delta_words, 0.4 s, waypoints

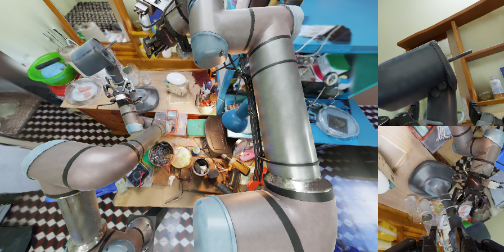R -149 274 438, -67 68 29, -62 -29 -73, 30. L -404 425 482, -36 -37 86, 88 17 44, 73. Camera 790, -1 91 41, 100 2 0

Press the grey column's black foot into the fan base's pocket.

done
